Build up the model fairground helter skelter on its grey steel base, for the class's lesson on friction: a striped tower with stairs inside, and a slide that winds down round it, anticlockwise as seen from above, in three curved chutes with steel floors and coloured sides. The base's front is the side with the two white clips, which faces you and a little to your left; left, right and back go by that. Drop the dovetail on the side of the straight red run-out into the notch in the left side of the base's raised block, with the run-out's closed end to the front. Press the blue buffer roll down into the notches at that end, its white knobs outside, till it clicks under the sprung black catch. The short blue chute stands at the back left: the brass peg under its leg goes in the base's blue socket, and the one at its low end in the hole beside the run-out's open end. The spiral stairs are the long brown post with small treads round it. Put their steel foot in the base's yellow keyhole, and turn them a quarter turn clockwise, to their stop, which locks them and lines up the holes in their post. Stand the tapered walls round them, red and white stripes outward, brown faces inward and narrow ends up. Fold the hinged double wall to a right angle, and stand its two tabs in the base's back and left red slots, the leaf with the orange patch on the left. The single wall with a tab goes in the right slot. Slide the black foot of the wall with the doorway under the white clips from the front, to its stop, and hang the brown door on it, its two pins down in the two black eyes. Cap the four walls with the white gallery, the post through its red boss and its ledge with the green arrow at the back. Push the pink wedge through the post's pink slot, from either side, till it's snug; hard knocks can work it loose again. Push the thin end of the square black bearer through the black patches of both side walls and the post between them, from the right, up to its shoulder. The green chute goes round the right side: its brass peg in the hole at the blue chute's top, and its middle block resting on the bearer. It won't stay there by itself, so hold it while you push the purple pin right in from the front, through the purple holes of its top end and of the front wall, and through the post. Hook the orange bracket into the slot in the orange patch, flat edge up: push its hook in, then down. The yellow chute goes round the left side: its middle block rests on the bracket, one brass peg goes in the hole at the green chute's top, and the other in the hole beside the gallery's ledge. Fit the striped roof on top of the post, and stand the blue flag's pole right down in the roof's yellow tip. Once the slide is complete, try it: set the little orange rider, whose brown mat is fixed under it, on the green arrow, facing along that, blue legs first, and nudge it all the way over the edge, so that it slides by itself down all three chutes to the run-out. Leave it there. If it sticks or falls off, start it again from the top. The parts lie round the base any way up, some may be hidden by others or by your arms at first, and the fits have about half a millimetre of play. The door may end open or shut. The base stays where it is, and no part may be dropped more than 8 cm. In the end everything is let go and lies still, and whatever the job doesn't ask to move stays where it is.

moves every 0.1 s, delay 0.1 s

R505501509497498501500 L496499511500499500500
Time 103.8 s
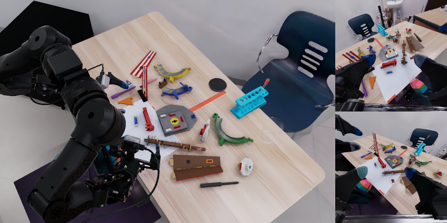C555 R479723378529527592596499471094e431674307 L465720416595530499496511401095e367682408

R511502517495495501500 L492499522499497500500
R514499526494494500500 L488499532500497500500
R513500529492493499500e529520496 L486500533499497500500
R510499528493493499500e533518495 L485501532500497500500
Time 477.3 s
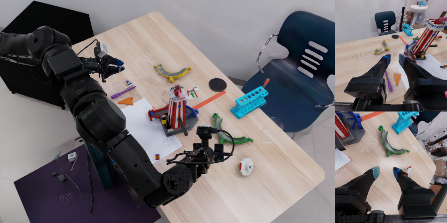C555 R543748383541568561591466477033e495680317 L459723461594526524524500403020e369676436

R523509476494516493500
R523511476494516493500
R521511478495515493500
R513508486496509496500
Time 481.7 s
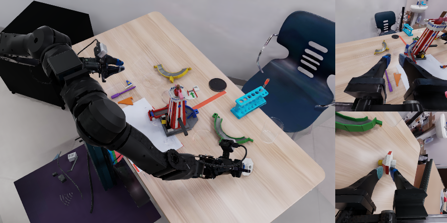C555 R570765373570564531570446454016e497693342 L459723461594526524524500403020e369676436

R500500500500500500495
R500500500500500500495
R499498498500501500506
R499496496
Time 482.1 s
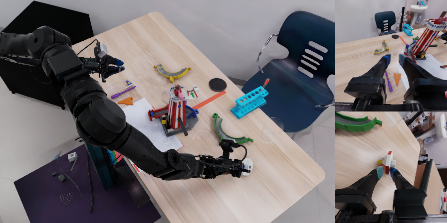C555 R570764373570564532570446454016e497693341 L459723461594526524524500403020e369676436

R498494495
R496493494
R493492495
R491492496
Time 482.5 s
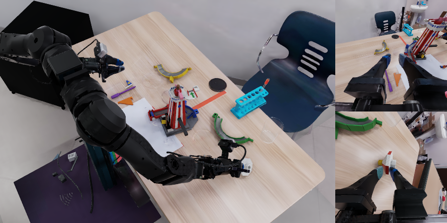C555 R568763372570564531570445454016e497692336 L459723461594526524524500403020e369676436

R494495497
R498497499
R501498500
R502498498
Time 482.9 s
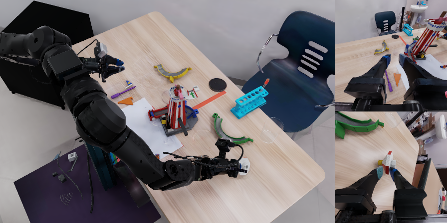C555 R566761372570564532571446455016e496691332 L459723461594526524524500403020e369676436

R502499497
R502499497
hold
hold
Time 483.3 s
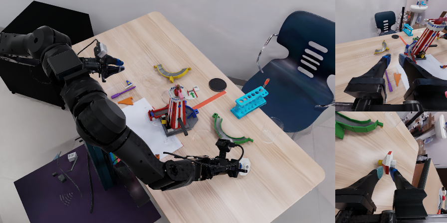C555 R566761371570564532570446454016e496691332 L459723461594526524524500403020e369676436

hold
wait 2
R496499496500497500500
R492499493500494500500
R486499487500490500500
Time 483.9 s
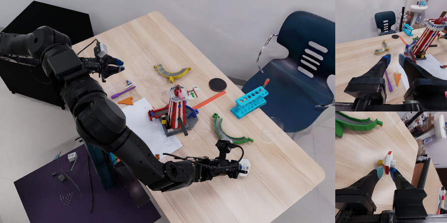C555 R566761369570564532571445455016e496690330 L459723461594526524524500403020e369676436

R481499485500488500500
R477500480500487501500
R476499478500486501500
R475500478500485501500
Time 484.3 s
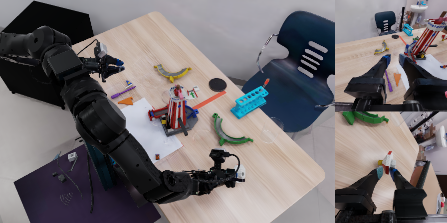C555 R559759362565563543576445465016e494687322 L459723461594526524524500403020e369676436

R475502478499485501500
R475505478499485501500
R478505479500486501500
R486505483499491501500
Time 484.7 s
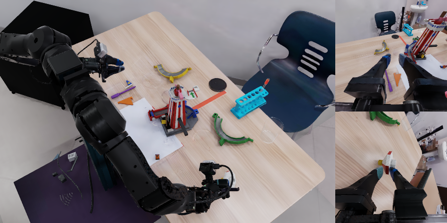C555 R550759354555563555582445481016e492683316 L459723461594526524524500403020e369676436

R489504485499494501500
R488503489500493501500
R491503490499495501500
R493503491499496501500
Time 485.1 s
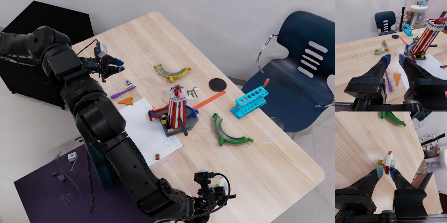C555 R546760349549563560583446489016e491682315 L459723461594526524524500403020e369676436

R492502493500495500500
R493503494499496501500
R494505496
R495506498501498501500
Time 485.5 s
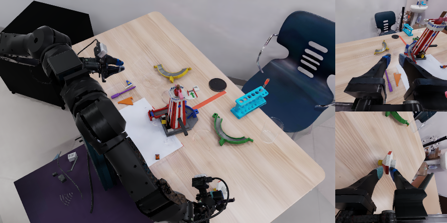C555 R544761346546564561584445494016e491682314 L459723461594526524524500403020e369676436

R496506498
R495507501
R496506502
R496506502
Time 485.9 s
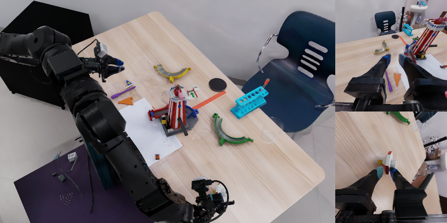C555 R544762345546564562583445494016e491684315 L459723461594526524524500403020e369676436

R496505502
R496503502
R497502502
R497502503
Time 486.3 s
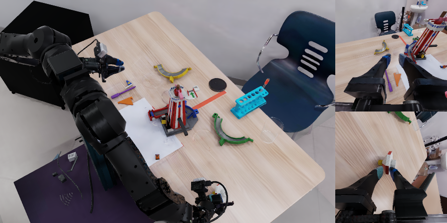C555 R544763344546564562584445494016e490685316 L459723461594526524524500403020e369676436

R497502503
R496502504
R498501502
hold
hold
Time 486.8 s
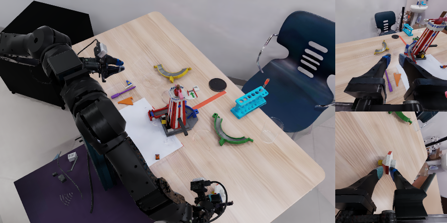C555 R543764345545564562584446494016e490685316 L459723461594526524524500403020e369676436

hold
hold
hold
R500500500500499500516
R500500500500499500516
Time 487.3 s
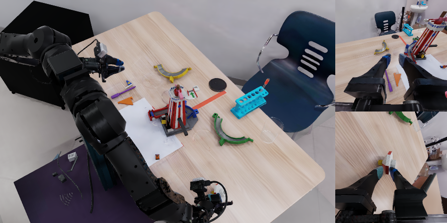C555 R543764345545564562584446495018e490685316 L459723461594526524524500403020e369676436

R501500500499500500511
hold
hold
hold
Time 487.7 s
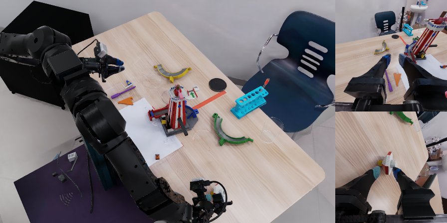C555 R542764345544564562584446495031e490685316 L459723461594526524524500403020e369676436

hold
R498497497
R497494494
R493489487
R490485483500501499500
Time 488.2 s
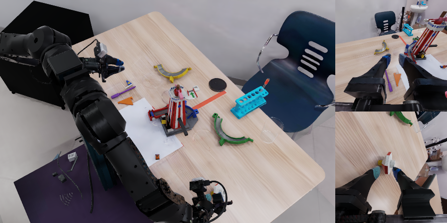C555 R542762344544564563584446496031e490683314 L459723461594526524524500403020e369676436

R489483488500503500500 L494507498498498503516
R490483497500504501500 L489515497497496506516
R495487517502505502500 L484523495495494509510
R501491531503507502500 L482525493494493510500
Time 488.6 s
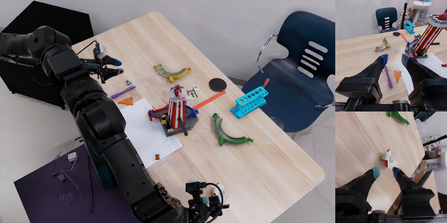C555 R538757340547565560584446493031e489675309 L456727461591531526528500404035e368676435

R504493536504508502500 L482524493494494509500
R506493538504508501500 L482523493494494509500
R508495538504508501500 L481525494494493510500
R506496538505507502500 L482524494494494509500
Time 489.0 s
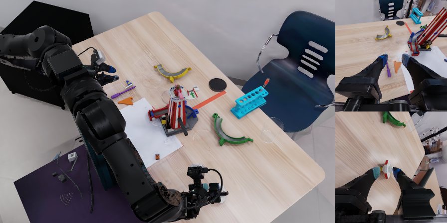C555 R540755352551565556584449482031e490674309 L450735459584544531536497407036e367676433

R508498537505508502500 L482524493494494509500
R510499537505509502500 L480526494495493510500
R509500536505508502500e498521513 L482524494495493509500
R510502535505508502500e497523516 L482524494494494509500
